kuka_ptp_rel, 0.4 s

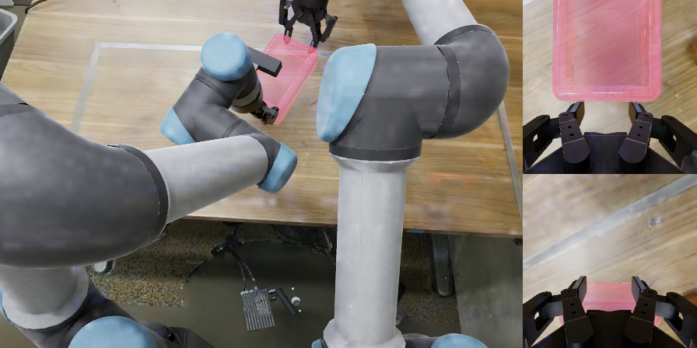R joints -176 -40 54 -89 -81 29, 722 -26 91, -28 13 -95, -44 -90 0, 55. L joints -214 -76 126 -156 -88 -7, 514 77 92, 26 -13 -96, -45 -89 0, 55. Camera -11 48 896, 42 0 -91, 4 -100 2

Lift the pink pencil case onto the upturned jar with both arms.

R: PTP_REL {A1 0.73, A2 -2.09, A3 1.81, A4 0.19, A5 0.20, A6 0.70}
R: GRIP(54.9)
L: PTP_REL {A1 0.13, A2 -3.35, A3 1.31, A4 2.03, A5 -0.04, A6 0.12}
